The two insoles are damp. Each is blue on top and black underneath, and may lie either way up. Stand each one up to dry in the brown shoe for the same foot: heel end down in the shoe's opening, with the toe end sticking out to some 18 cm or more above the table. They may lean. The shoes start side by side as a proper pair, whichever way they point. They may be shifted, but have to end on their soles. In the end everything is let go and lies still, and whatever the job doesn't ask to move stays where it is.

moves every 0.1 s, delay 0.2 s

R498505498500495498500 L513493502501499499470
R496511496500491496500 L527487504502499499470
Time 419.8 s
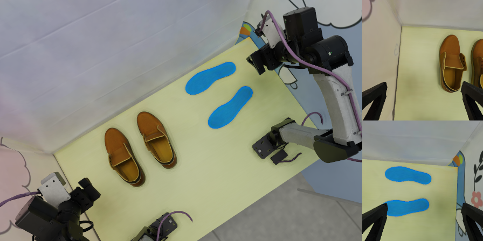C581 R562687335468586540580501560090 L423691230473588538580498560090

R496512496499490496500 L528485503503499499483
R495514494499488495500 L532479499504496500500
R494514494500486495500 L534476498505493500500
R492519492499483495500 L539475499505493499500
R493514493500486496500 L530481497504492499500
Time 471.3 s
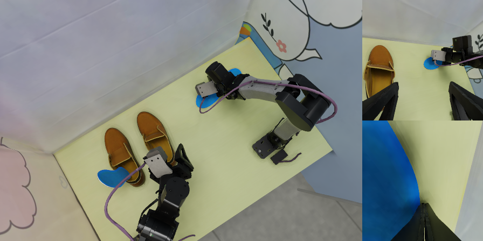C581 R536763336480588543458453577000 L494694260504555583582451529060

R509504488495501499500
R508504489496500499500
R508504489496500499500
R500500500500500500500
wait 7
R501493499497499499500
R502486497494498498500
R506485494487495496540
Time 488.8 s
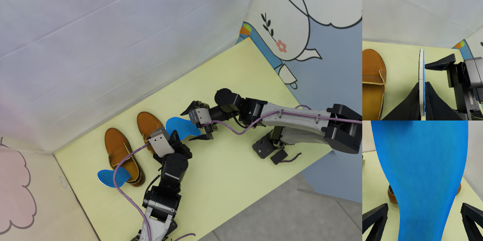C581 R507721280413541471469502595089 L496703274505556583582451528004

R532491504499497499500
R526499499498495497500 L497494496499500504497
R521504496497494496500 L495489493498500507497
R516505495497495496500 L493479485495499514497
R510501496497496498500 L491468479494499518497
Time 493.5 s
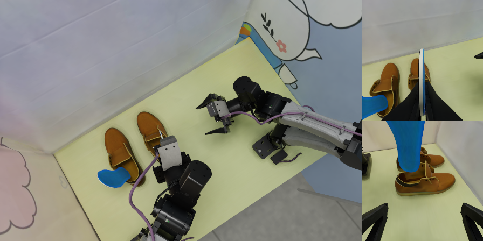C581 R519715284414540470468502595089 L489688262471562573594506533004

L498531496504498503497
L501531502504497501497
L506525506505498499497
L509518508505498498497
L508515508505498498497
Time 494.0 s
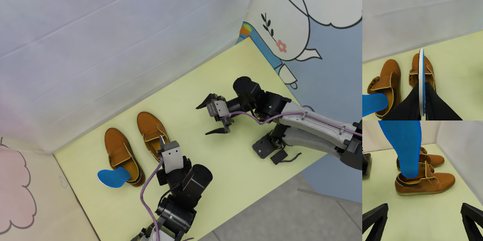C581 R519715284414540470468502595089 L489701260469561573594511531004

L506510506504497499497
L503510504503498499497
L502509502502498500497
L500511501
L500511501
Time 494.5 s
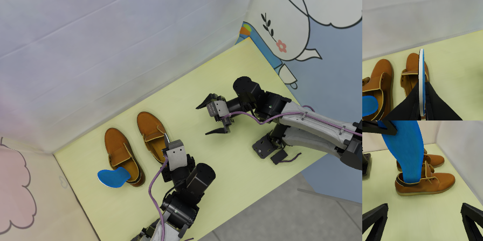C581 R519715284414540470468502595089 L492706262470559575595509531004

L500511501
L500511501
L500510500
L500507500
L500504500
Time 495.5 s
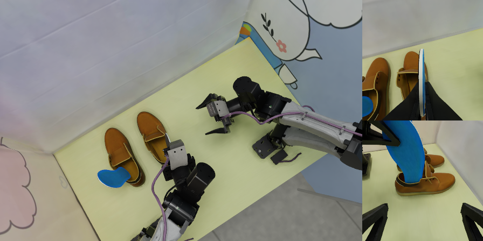C581 R519715284414540470468502595089 L492710262470559575595508531004

L498503499
L498503499
L499503499
L499502499
hold
hold
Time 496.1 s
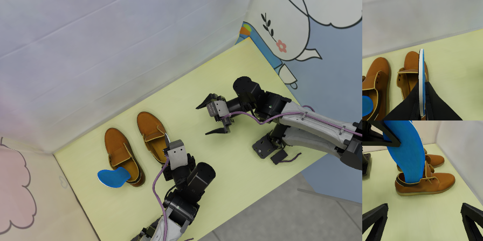C581 R519715284414540470468502595089 L492711262469559575594509533004

hold
L499500499500499500540
L500500499500499500540
L500501499500500500540
L500501499500500500540
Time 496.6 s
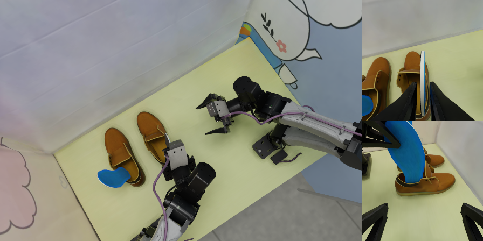C581 R519715284414540470468502595089 L492711262468558575594508534041

L500501499499500500540
L500500499500500500523
L500500499500500500506
hold
hold
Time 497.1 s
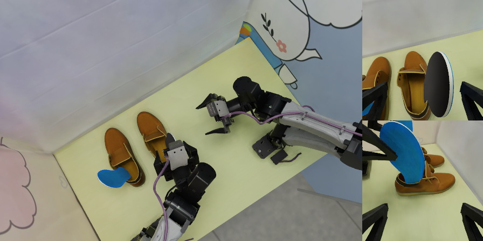C581 R519715284414540470468502595089 L492711262468558575594508534088

hold
L503494491
L507488483
L509481476
L507474474
L504470474
L502472472501497500500
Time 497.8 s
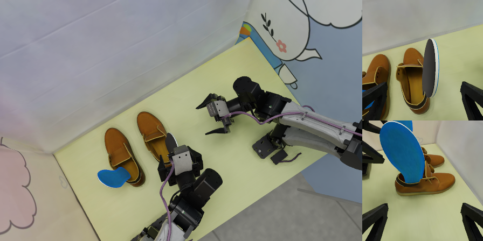C581 R519715284414540470468502595089 L497709257470559575595509531088

L502463469500497500500
L502452467499497501500
L499452471499496501500
L495463474498495503500
L488484481496495506500
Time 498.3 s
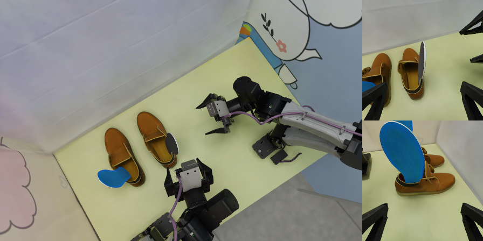C581 R519715284414540470468502595089 L504692247474557578595503530088

L487494488497496506500
L487498493498497505500
L491497496499498503500
L493496498499499503500
L494496498
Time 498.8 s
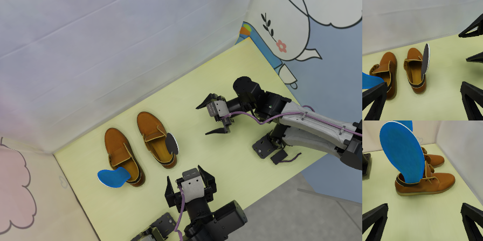C581 R519715284414540470468502595089 L502689243470558575594506533088

L495496498
L495496498
L495496499
L495496499
L495496499
L496496499
L496496499
L495496499
L495496499
L495496499
L496496498
L496496498
L496496499
L497496499
L497496499
L497496499
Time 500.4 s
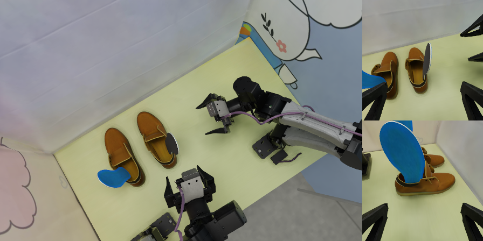C581 R519715284414540470468502595089 L502689242469558575594507533088

L497496500
L497496500
L497496500
L498496499
L498496499
L498496499
L497496500
L497496500
L497496500
L498496499
L498496499
L498496500
L498496500
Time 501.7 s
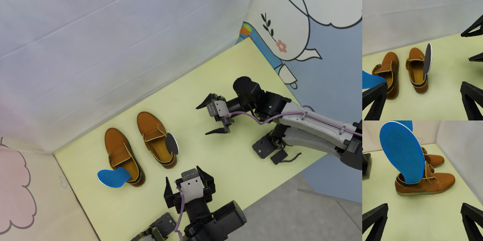C581 R519715284414540470468502595089 L501689242469558575594508533088

done
